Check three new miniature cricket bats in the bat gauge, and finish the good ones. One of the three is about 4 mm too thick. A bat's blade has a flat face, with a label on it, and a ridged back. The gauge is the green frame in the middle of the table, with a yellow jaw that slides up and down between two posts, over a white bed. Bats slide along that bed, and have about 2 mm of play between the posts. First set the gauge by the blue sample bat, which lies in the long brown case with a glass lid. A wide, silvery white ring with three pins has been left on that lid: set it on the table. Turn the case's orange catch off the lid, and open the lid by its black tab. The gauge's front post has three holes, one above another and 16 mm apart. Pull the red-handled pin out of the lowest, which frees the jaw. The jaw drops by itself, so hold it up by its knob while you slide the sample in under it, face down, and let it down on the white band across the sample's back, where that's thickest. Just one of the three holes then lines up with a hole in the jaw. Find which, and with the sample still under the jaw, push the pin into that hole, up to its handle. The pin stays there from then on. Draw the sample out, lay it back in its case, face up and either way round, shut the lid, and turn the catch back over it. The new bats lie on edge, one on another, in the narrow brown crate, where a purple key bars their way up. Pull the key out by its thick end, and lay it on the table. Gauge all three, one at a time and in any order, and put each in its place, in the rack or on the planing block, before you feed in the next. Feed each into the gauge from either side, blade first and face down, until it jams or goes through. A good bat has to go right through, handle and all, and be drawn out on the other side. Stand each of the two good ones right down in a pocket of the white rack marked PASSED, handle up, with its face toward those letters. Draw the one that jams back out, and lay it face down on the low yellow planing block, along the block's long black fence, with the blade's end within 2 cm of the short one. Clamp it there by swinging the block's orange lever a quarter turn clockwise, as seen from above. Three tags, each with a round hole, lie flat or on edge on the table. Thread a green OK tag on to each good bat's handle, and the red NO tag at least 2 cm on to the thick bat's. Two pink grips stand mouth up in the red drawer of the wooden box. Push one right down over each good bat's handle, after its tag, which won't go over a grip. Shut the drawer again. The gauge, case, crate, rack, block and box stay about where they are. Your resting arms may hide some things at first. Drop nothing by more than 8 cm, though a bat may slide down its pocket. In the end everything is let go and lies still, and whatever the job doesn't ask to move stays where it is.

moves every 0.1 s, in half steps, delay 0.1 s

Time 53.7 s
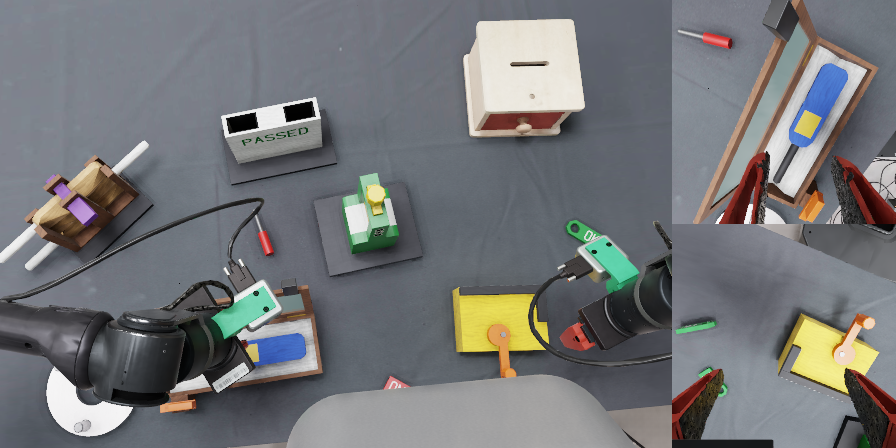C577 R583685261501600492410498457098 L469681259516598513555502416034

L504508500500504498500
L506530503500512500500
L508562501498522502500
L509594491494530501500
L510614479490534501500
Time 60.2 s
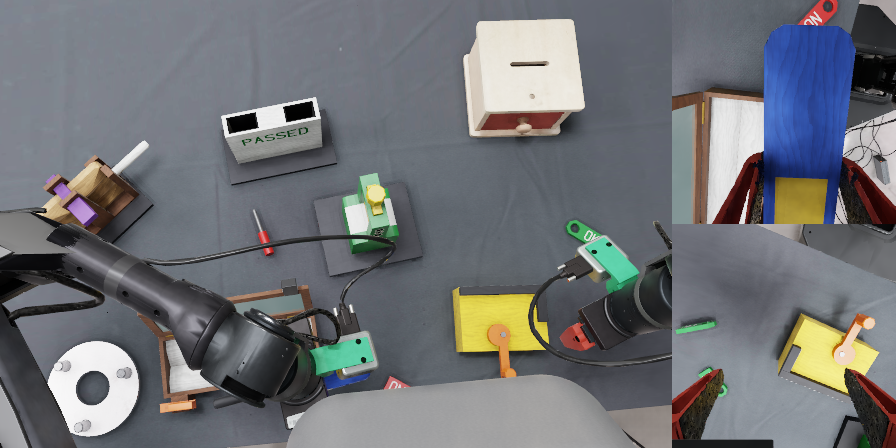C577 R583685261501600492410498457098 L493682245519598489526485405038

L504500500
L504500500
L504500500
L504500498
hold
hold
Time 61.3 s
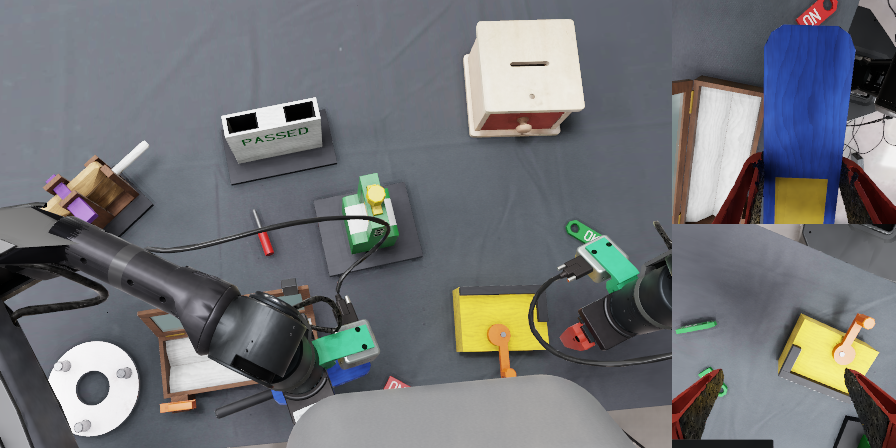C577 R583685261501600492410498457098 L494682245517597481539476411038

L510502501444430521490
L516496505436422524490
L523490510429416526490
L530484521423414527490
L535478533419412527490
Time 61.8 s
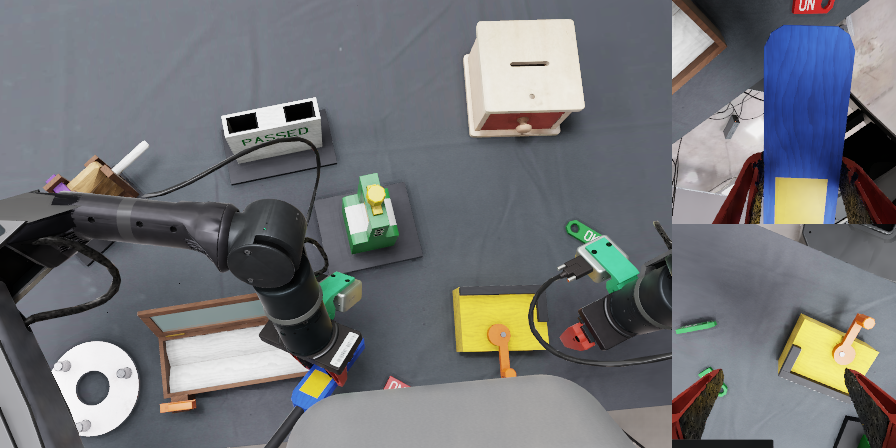C577 R583685261501600492410498457098 L498680246524580445587457475038

L536472549417412528490
L532470565415418526490
L529474581418424523490
L522478588420430521490
L512482591426438517490
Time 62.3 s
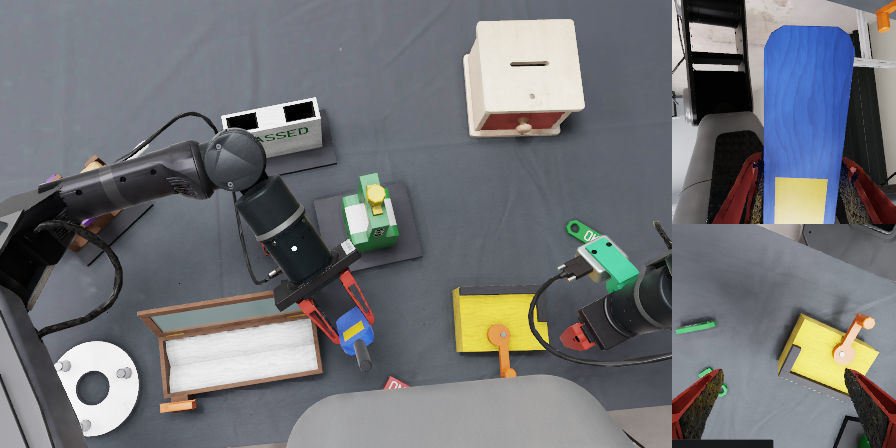C577 R583685261501600492410498457098 L507672261558540429579493560038

L504488589435446512490
L497494578447456507490
L492498560459468504490
L493502535474482504490
L497502514488492501490
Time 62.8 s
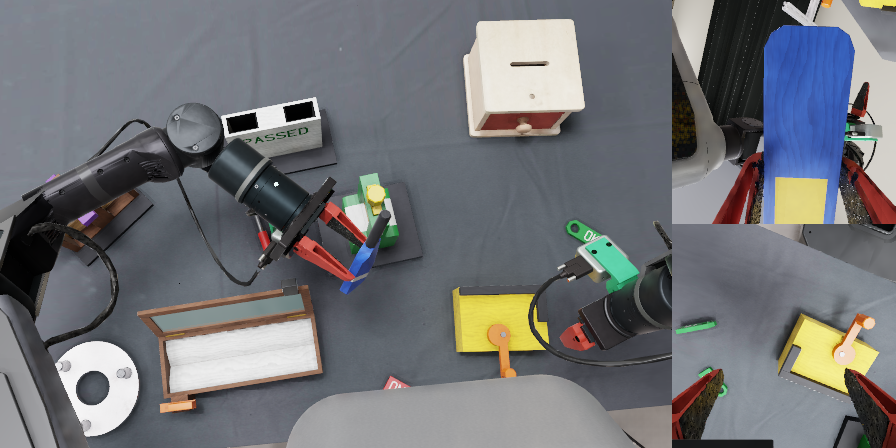C577 R583685261501600492410498457098 L508669279580516443551532580038

hold
hold
hold
hold
hold
hold
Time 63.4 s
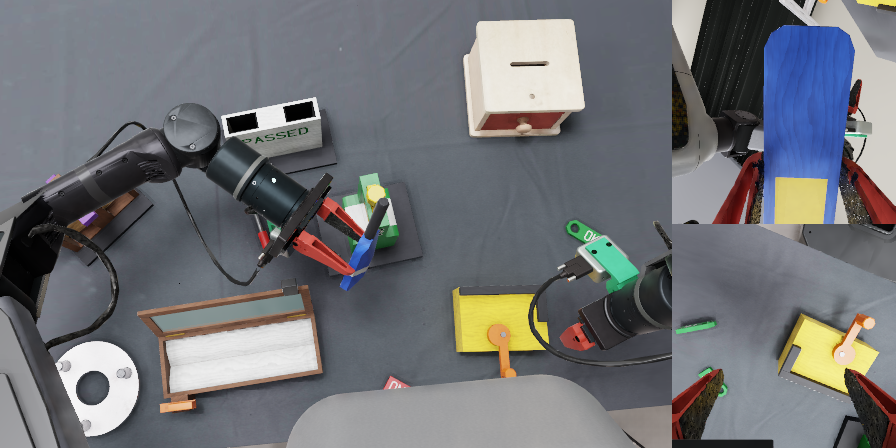C577 R583685261501600492410498457098 L508669280582514444549534580038

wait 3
R485496511500498504500
R445480535503490514500
R391454566505482531500
R343422590512472541500
R310392597518468548500
R293366587521464550500
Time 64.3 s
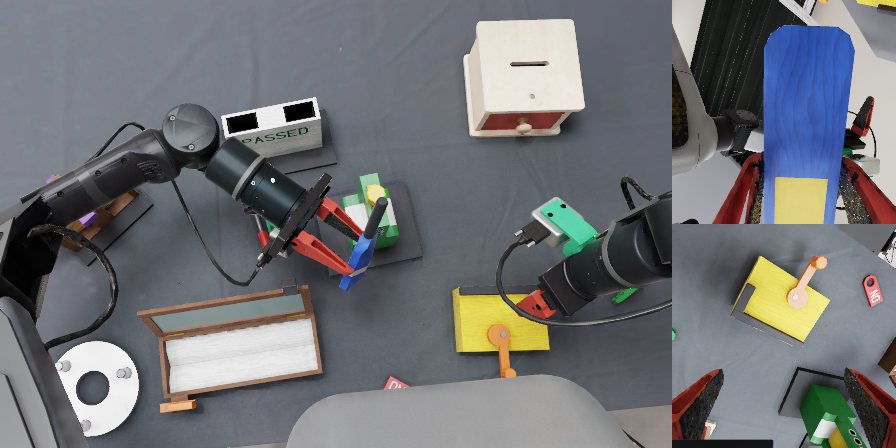C577 R560675273479598494419480445098 L508669280582514444549535580038

R295352569524464548500
R315354547522466542500
R351378524519472532500
R405420509514484519500
R458466500505492509500
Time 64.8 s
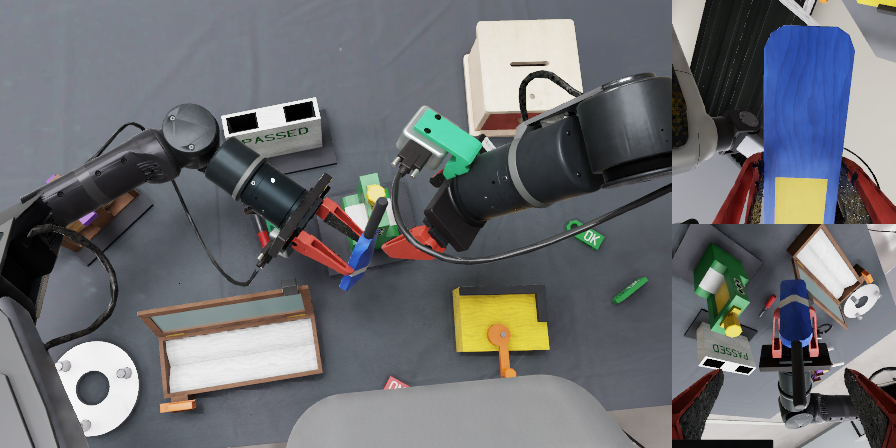C577 R517643287446584500447466422098 L508669280582514444549535580038

R490492499
hold
hold
hold
R500500504500500500484
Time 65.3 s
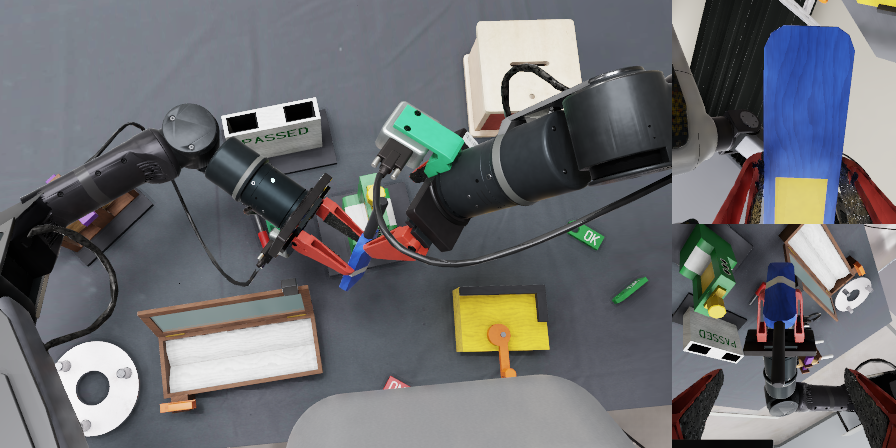C577 R514640286445583500450466420098 L508669280582514444549535580038

R499504506500500502484
R499506506500500502474
R499508506500500500482
R499508506500500500474
R499508506500500500482
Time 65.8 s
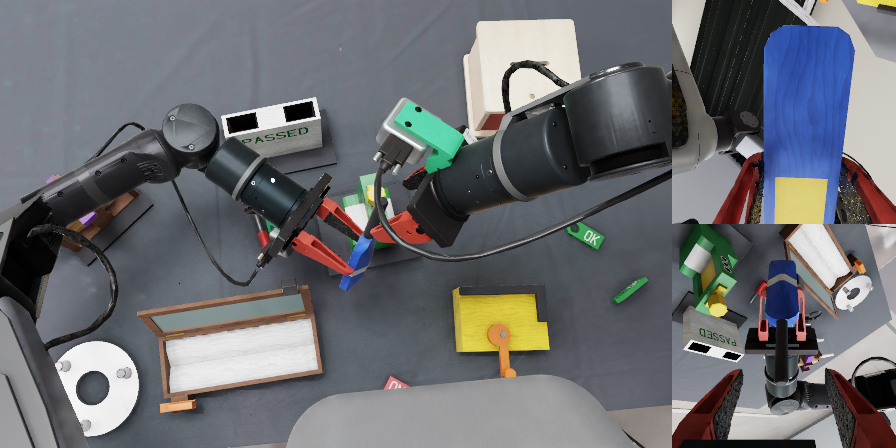C577 R514641287444583500450466420062 L508669280582514444549535580038

R499510506500500500474
R499510508500500500483
R497512506500500500491
R496512502
R494512499
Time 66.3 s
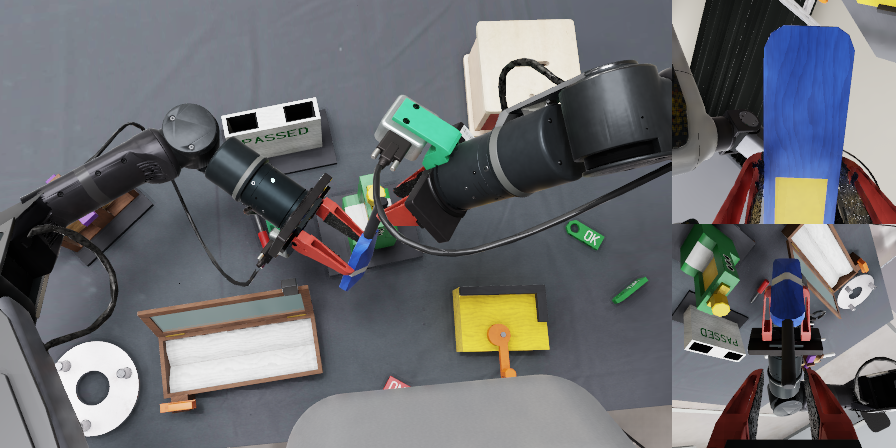C577 R514642289444583500451466420033 L508669280582514444549535580038

R492512497
R492512497
R492512497
R492510497
R492510497
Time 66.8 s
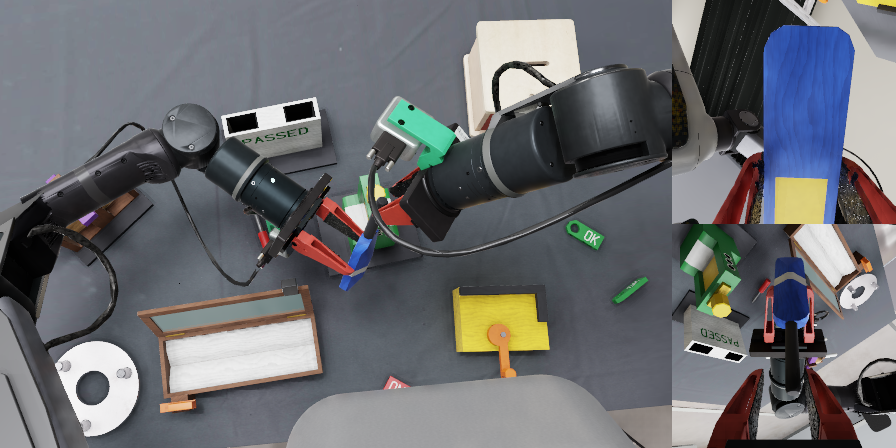C577 R513644289444583500450466420033 L508669280582514444549535580038

R494508495
R494508495
R494508497
R494508497
R494506497
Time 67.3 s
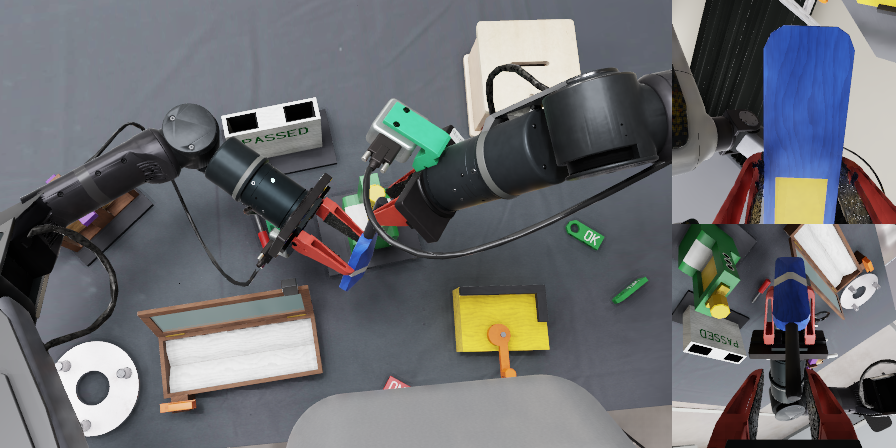C577 R512646289444583500450466420033 L508669280582514444549535580038

R494506497
R494506497
R494508495
R494508495
R494506495
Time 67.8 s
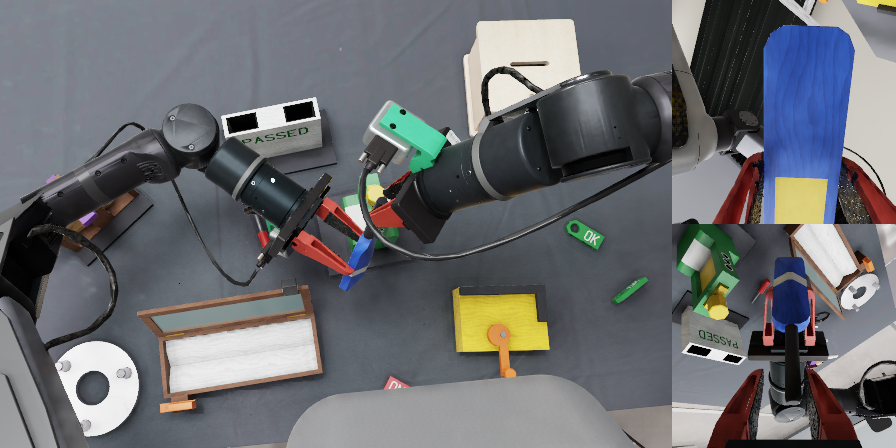C577 R511646289444583500450466420033 L508669280582514444549535580038

R494506497
R494506497
R494506497
R496506498
R498504498
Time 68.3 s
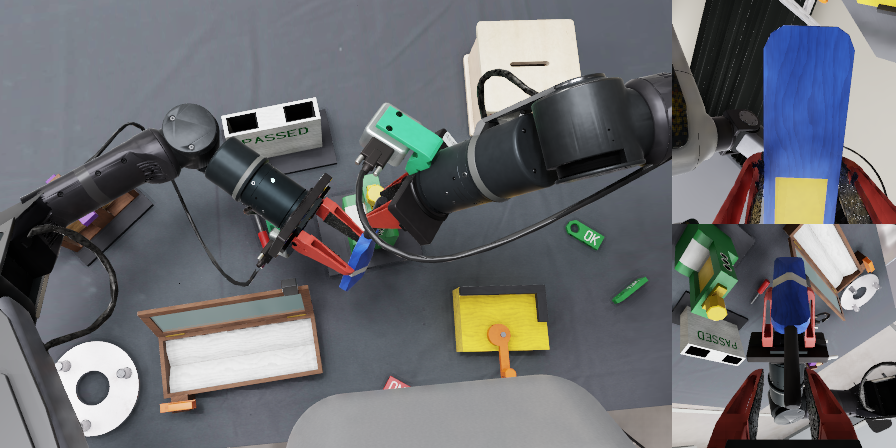C577 R511647289444583500450466420033 L508669280582514444549535580038

R498504496498498500467
R498502498498498500467
R498504498500500500482
R502504500500500498489
R502504500500498498489
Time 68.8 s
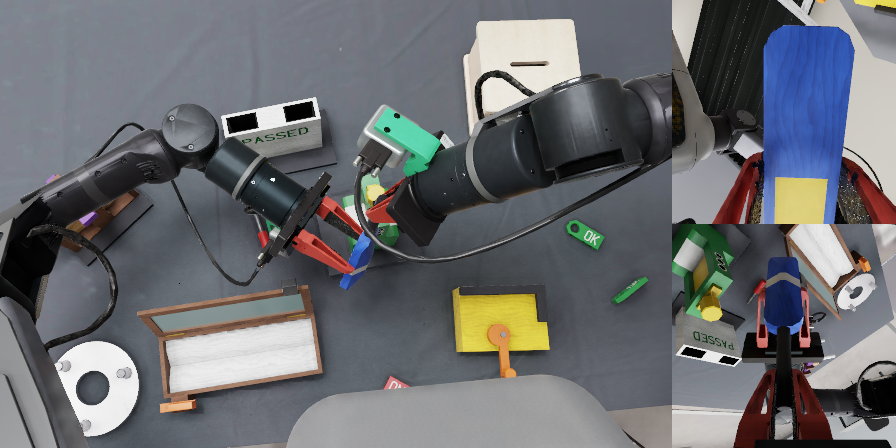C577 R510647288443582499451465420012 L508669281582514445548535580038

R502502500500500498489
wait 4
L500500500500502500516
L500500500500502500516
L498500500500500500514
R496498500 L500502504
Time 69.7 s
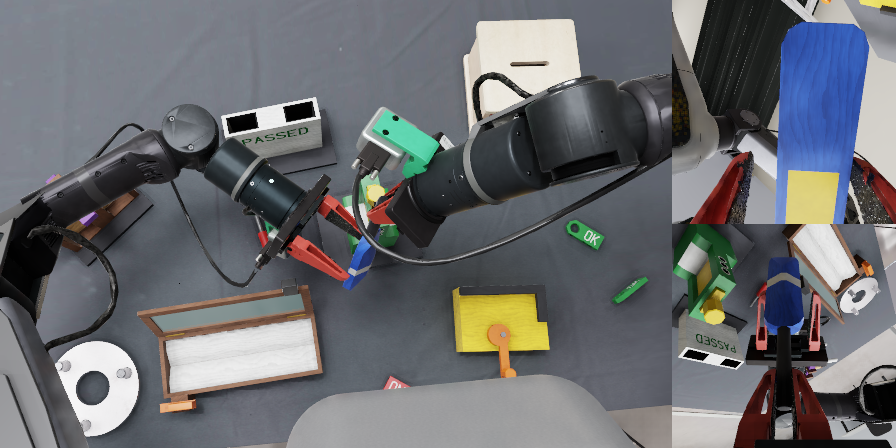C577 R510648288445583499450466420012 L507669280581513443549535579052

R496496500 L502502504
R496496500 L502502502
R496496500
R496498500
hold
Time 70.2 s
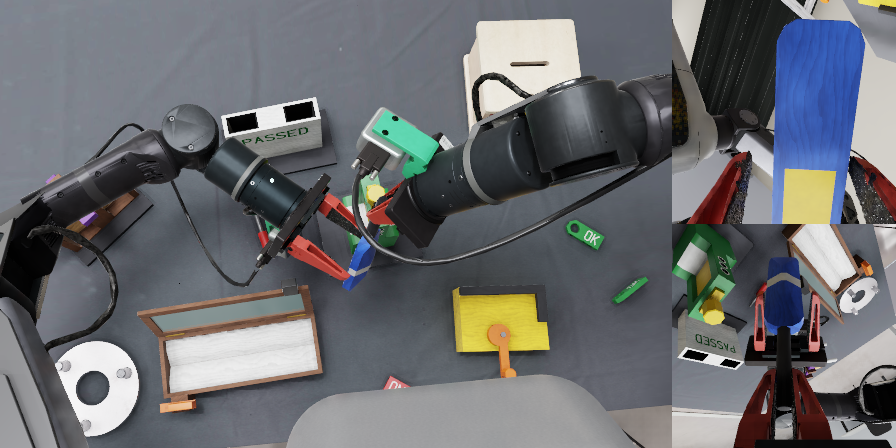C577 R510648288444583499451466420012 L508669280582513444549535580053

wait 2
L487498511
L461494529
L453490536
L472492525
L491494509
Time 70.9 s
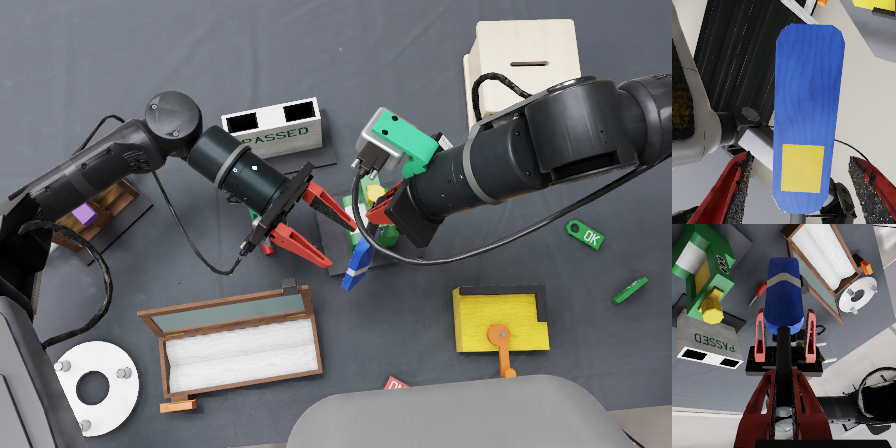C577 R510648288444583499451466420012 L502669284582513444549535580053

hold
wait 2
R511508509490510501490
R539530534462536500490
R582566566424572501490
R629606586394600500490
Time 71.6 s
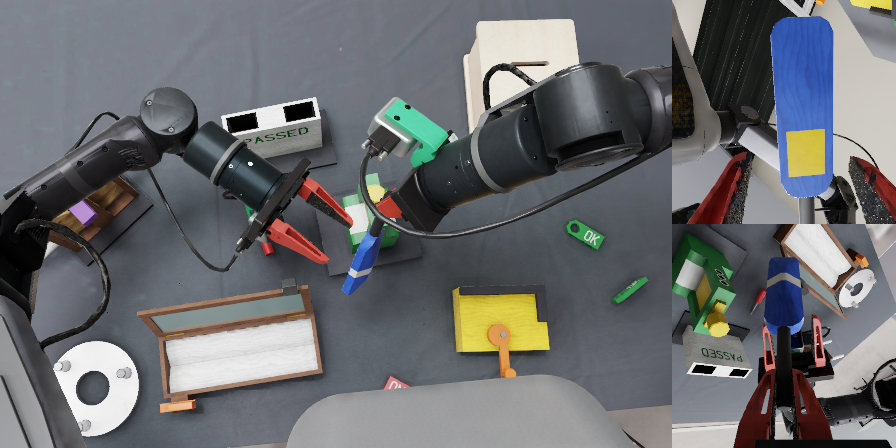C577 R514651291443582493440452436012 L501668285582514444549535580053

R671638586374618496490
R704658571366626494490
R723662547370624492490
R719648518386612493490
R689616497412588494490
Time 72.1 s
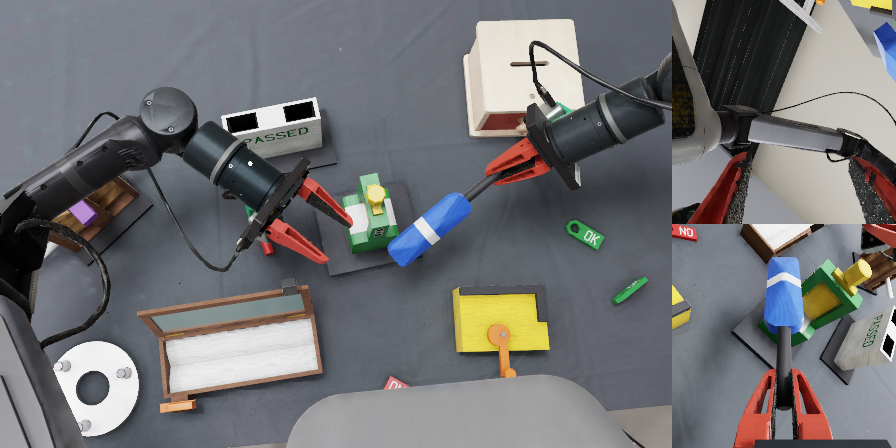C577 R555684308427564477441458569012 L501668285582513444549535580053

R627572490444554495490
R557528491476522498490
R509502495494504501490
R496496496
R496496496
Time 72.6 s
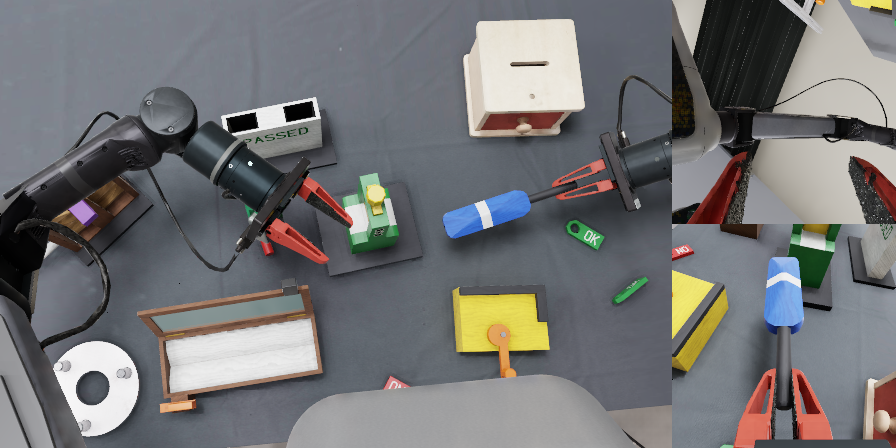C577 R577697308422560483469486594012 L501668285582513444549535580053

R497498494
R499498494
hold
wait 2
R475510508489506505490
R430534522471518511490
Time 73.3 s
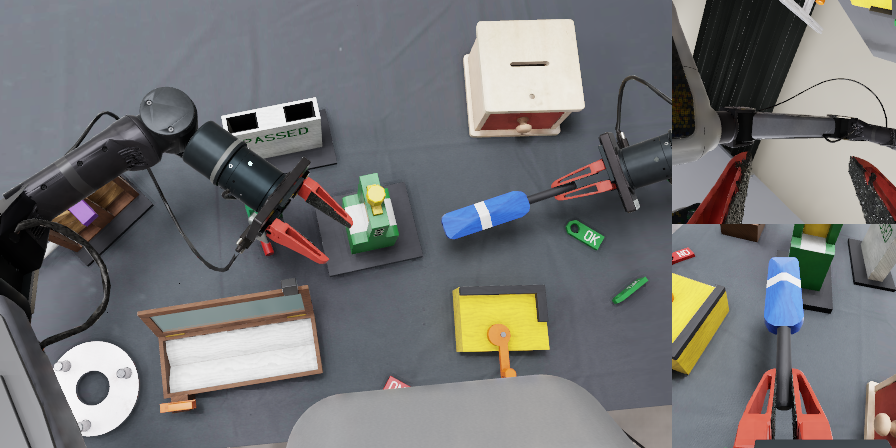C577 R576697308421559482470488594012 L501668285582513444549535580053

R411546524467520513490
R441532509481508508490
R480510502
R502504502
R504502504
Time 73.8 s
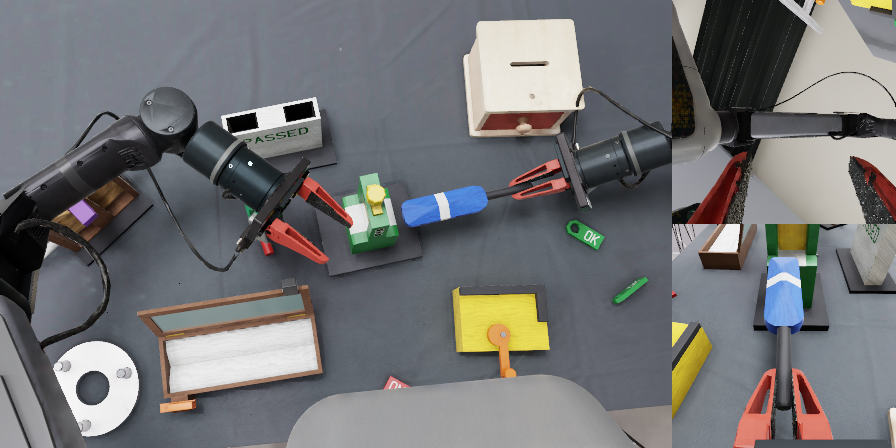C577 R564703310416550480478502597012 L501668285582513444549535580053

R504500504
R504500502
hold
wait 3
L506498519520502504500
L524490564557508513500
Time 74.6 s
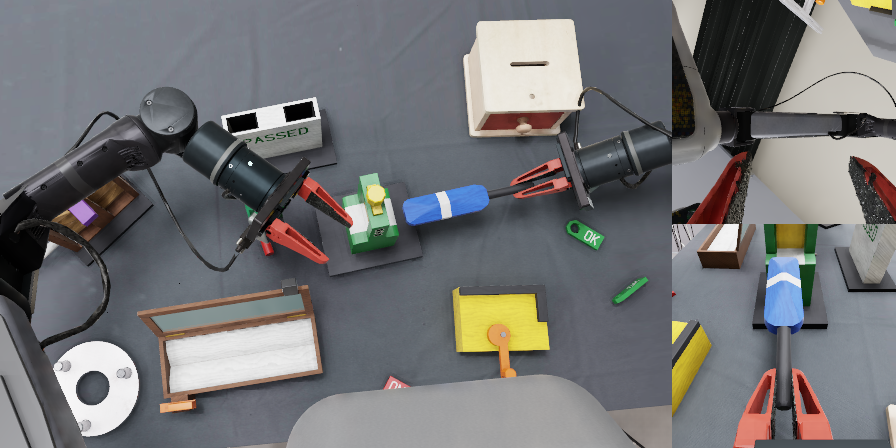C577 R564703310416550480478502598012 L501668285582515444549534581053

L538470606584514522500
L545454595573516519500
L534462543535512509500
L517486508510506503500
L504504498
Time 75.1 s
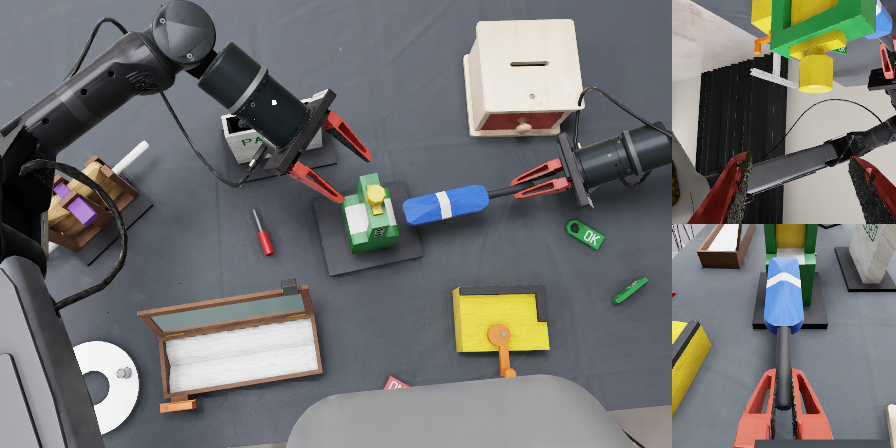C577 R564703310416550480478502598012 L507663302574548453553501585053

L502504500
L502504498
L502504498
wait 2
L506524503
L518562506502500502500
L522576506502500502500
L520546496
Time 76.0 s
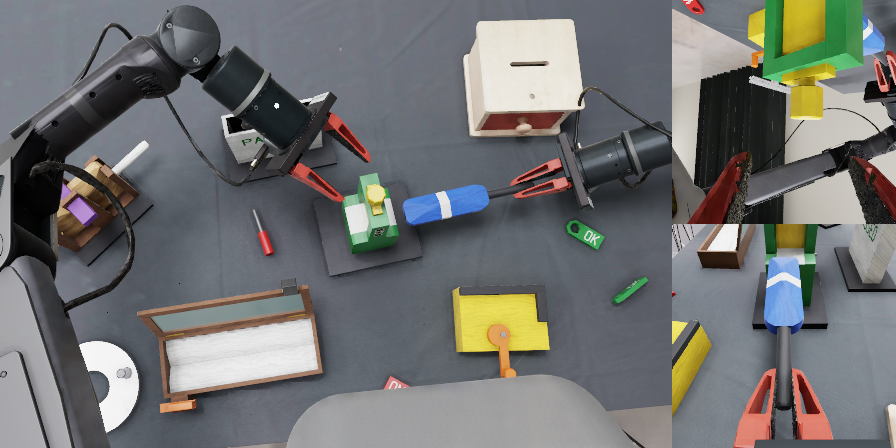C577 R564703310416550480478502598012 L507669304573550454553500585053

L512514497
L504502500
hold
L504498502
L504498502
hold
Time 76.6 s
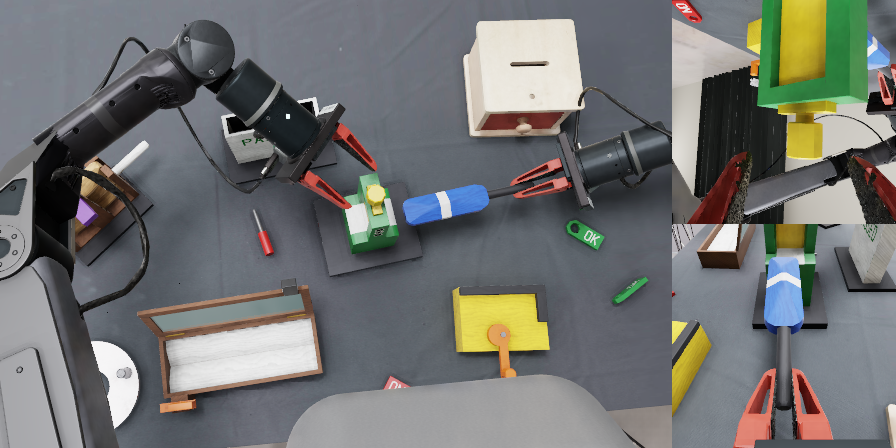C577 R564703310416550480478502598012 L509674303573550453553501585053

hold
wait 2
L506500501502502500495
L510502499502502500495
L517508494500500500491
L517512490500500500493
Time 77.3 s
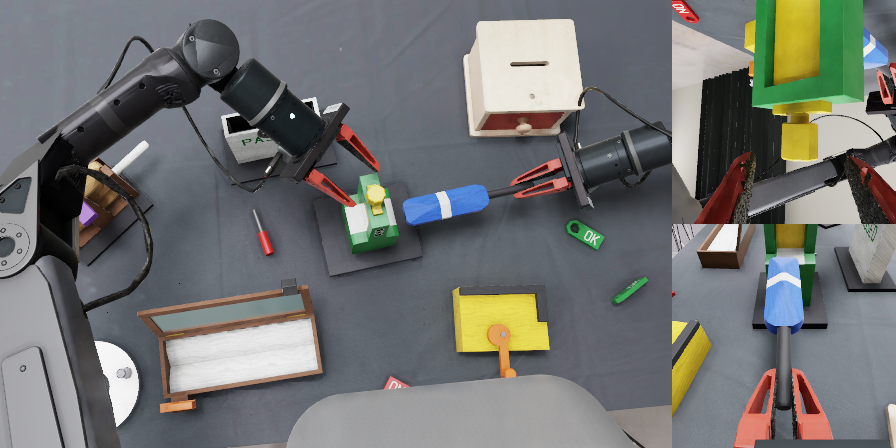C577 R564703310416550480478502598012 L510674303573550454554500584047

L515514485
L516514483
L511510487
L509510489
L509510489
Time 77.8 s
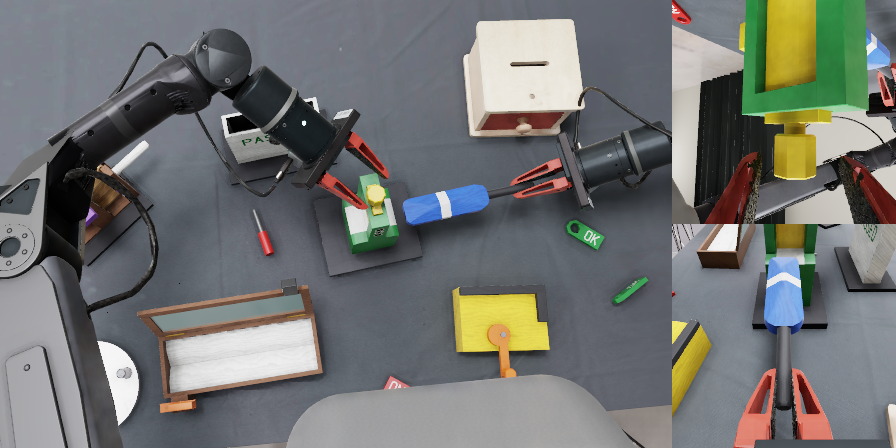C577 R564703310416550480478502598012 L513676302573550454553499585042

L507508489
L507506491
L505506494
L503504494
L501504494498500500495
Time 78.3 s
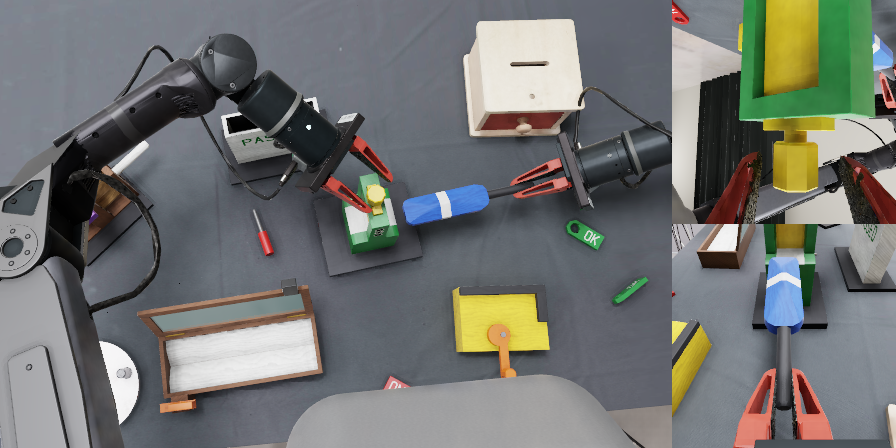C577 R564703310416550480478502598012 L515676301573550454554499584042

L501504494498500500495
L501504494498500502490
L498502498498500502490
L498500498500500500490
L500500500500500500490
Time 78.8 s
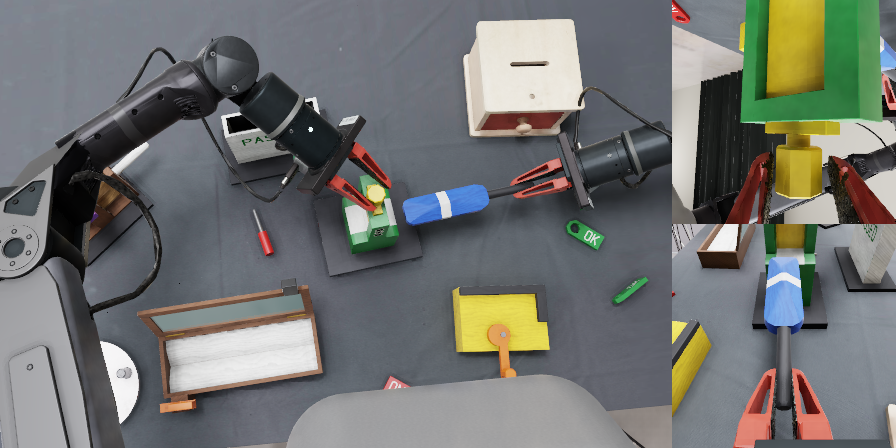C577 R564703310416550480478502598012 L515677301573550454554500584028

L500500500500500500490
L500500502500500500490
L500500502500500500490
L500500500500500500495
L500500500500500500495
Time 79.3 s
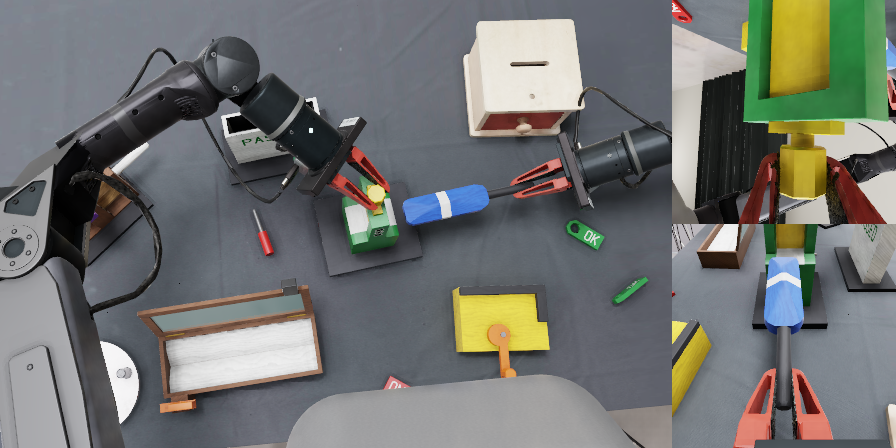C577 R564703310416550480478502598012 L515677300573550453554500584022

L500488502500500500495
L498476502500500500505
L498468502
L498460502
L500464502
L500478502
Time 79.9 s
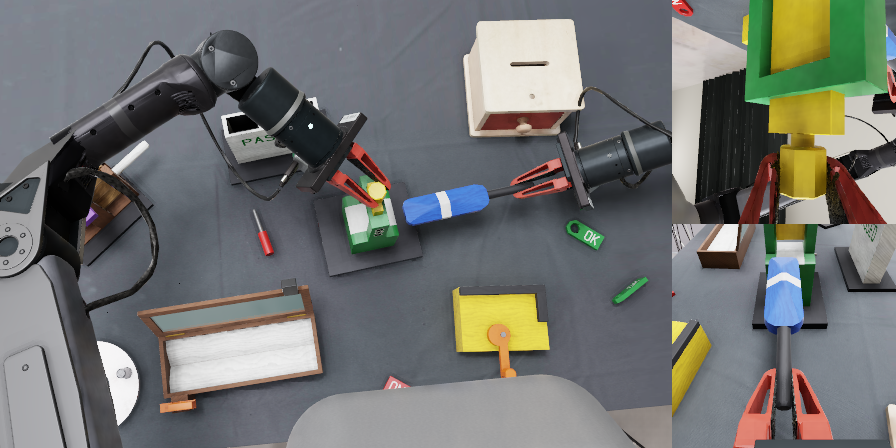C577 R564703310416550480478502598012 L515673300573550453554500584022

L500488502
L500490502
L500490502
L500490502
L500494502
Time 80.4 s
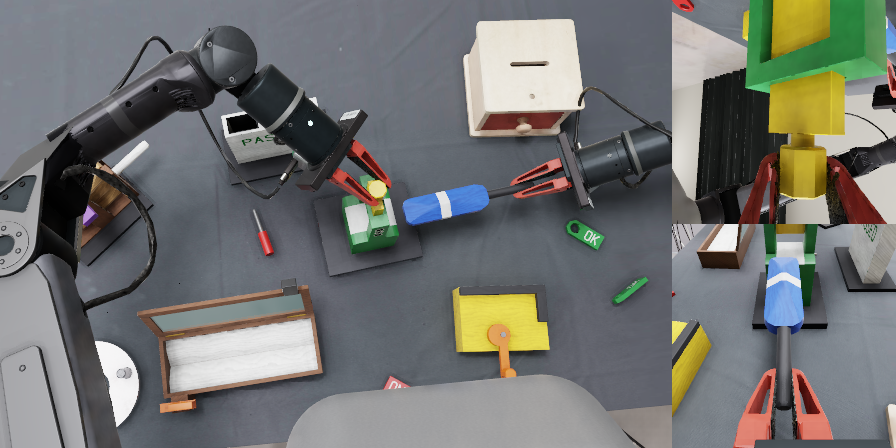C577 R564703310416550480478502598012 L515672300573550453554500584022

hold
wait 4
R488498503
R476494504
R469492507502500500490
R469492505
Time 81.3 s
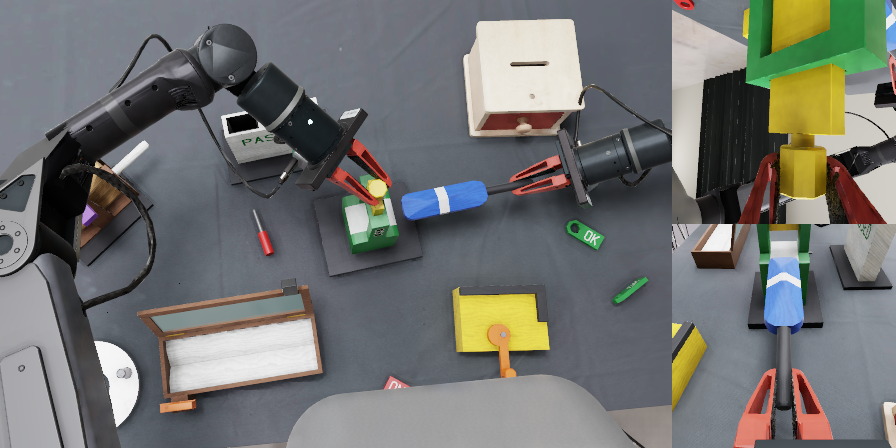C577 R563703312416551482481502598012 L515671300573550453554500584022

R468498497
R469502491
R467506489
R465508487
R467508487
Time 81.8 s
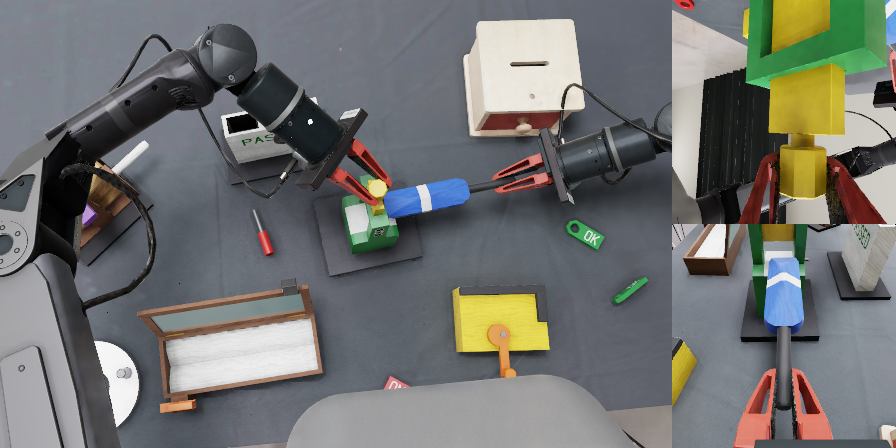C577 R557702312416551483481501598012 L515671300573550453554500584022

R467504487
R467504487
R459504488
R451502487
R443500485
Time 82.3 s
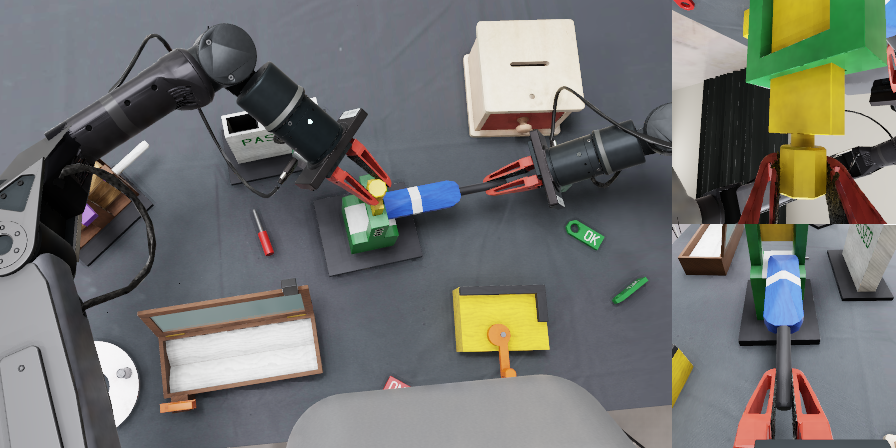C577 R554703311417553484481501598012 L515671300573550453554500584022

R443498485499498506490
R441498483499496506490
R438496480497496506490 L506498499
R436496480497494508490 L508498497
R432494480497494510490 L508498497
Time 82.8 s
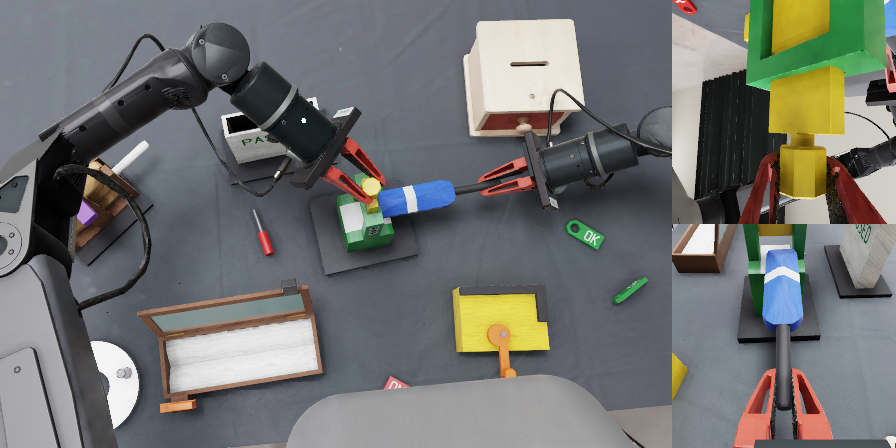C577 R553704312417555486483500599012 L513671301573551454554500584022

R428492477497494510490 L508498499
R424490475497492510490 L510498499
R424490475497492510490 L512498497
R422488473497492510490 L514496497
R420486473497492512490 L514496497
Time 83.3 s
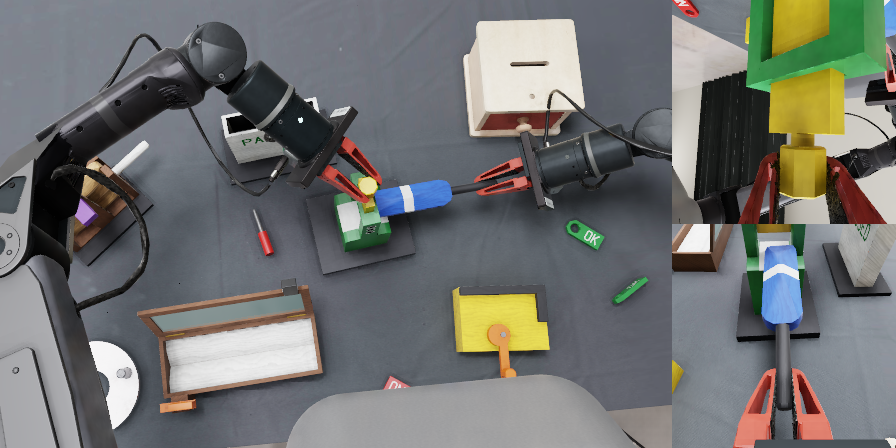C577 R552705312418556487484500599012 L512671301572551454554500584022

R418486472497492512490 L514496497
R416484470497490512490 L516496497
R416484470497490512490 L516496495
R416482470497490514490 L518496496
R418482470497490514490 L518496496
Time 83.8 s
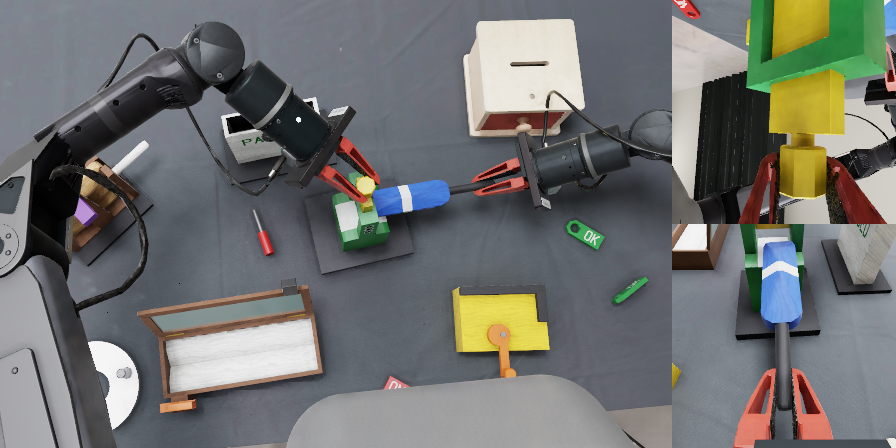C577 R551705312418556487485501599012 L511672301572552454554501584022

R419482468497490514490 L520494496
R419482468497490514490 L520496496
R418482470497490514490 L520500496
R420482471497490514490 L520500496
R419482468497490514490 L520502496
R421482469497490514490 L520504496
R421480469497490514490 L520504496
R421480469497490514490 L520504496
R421480469497490514490 L520504496
R421480469497490514490 L520504496
R421480469497490514490 L520506496
R421480469497490514490 L520506496
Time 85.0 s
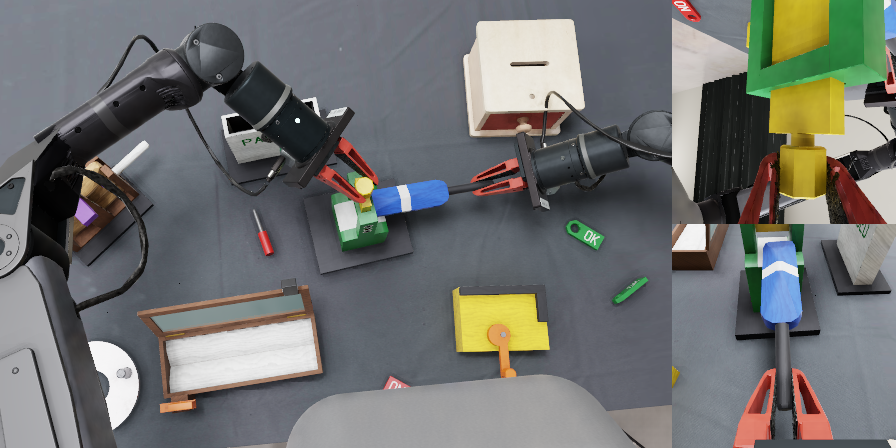C577 R550705312418556488485500599012 L511673301572552454554501584022

R423480469497490514490 L520504496
R422480471497488514490 L523500494
R423480469497488512490 L522500496
R423480469495490512490 L522500496
R423482469497490514490 L523500494
R423482469497488514490 L523498494
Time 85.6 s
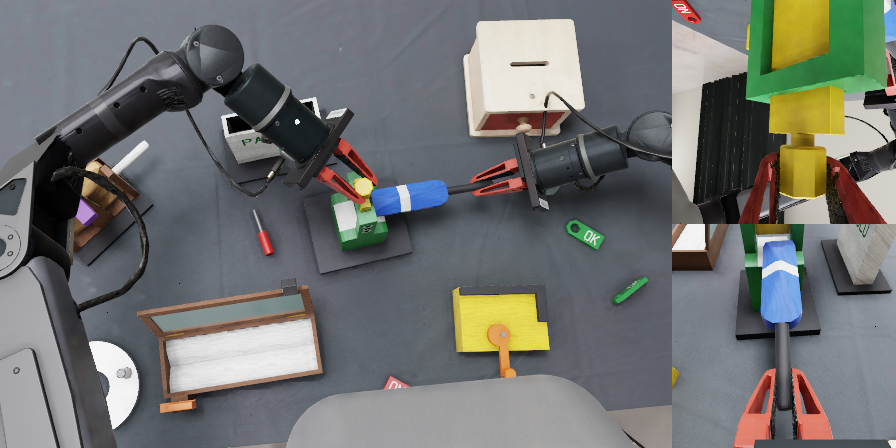C577 R550706312418556488485501599012 L511673301572552454554501584022

R422480471497490514490 L523498494
R422480471497490514490 L522498496
R423480469497490514490 L522498496
R422480471497490514490 L523498494
R422480471497490514490 L523498494
R422480471497490514490 L522498496
R422480471497490514490 L522498496
R422478471497490514490 L522498496
R500500500500500500490 L500500500500500500500
hold
R494500497
R492502495
R498502498 L502498498
R502500498 L502494498
L502494498
R504502498 L502490498
R508502499 L502486498
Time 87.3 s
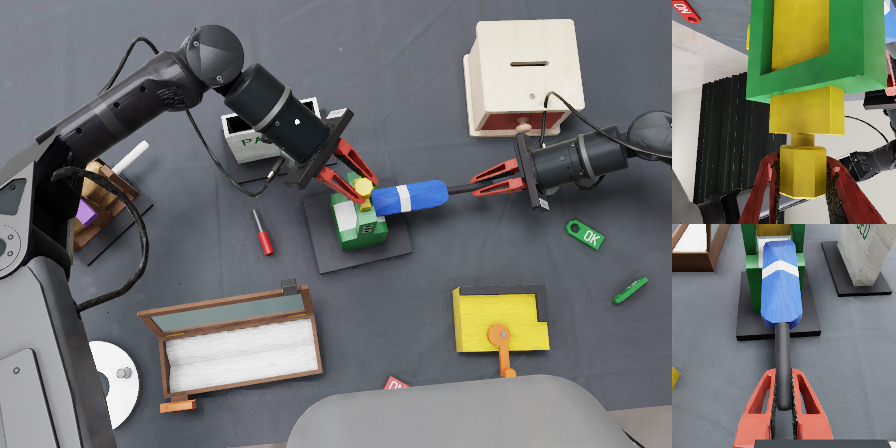C577 R550705312418556487485501599012 L511673301572552454554501584022

R508502499 L502488498
R508500501498498498490 L502486498
R510494501496496496490 L504484498
R508492503498496496490 L504486498
R504494504498496496490 L502492498
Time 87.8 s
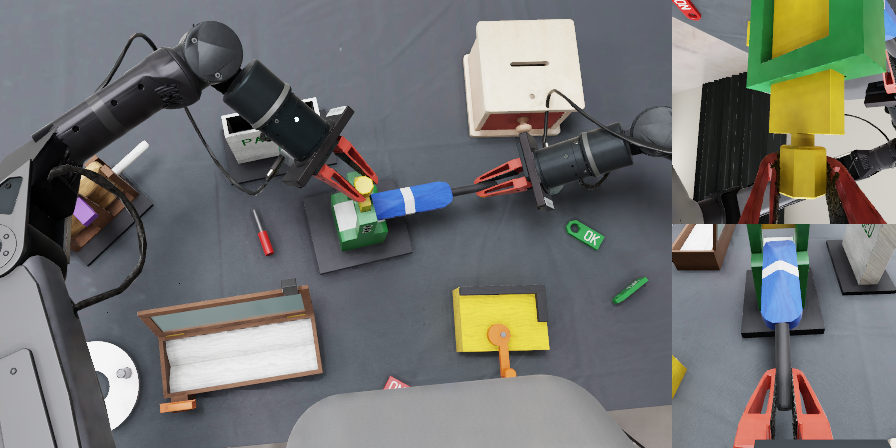C577 R552705312419556485483502599012 L511671301572552454554500584022

R504498502 L502494498
R504496502 L504494498
R500496500498496498490 L502496498
R500496500 L502496498
R500496502 L502498498
